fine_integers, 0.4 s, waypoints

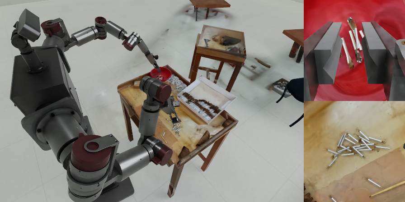R 486 -205 200, 54 3 -84, -34 -91 -25, 82. L 650 312 104, 49 -8 -87, -18 -98 -1, 17. Camera 96 -659 917, 31 61 -73, 89 -45 0
48594,-20450,20006,-28129,6121,-8140,8158,64999,31228,10388,29856,-2806,7910,1740

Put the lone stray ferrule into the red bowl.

48496,-20262,19929,-28087,6049,-8137,8259,63102,31747,18960,29810,-2526,7907,7009
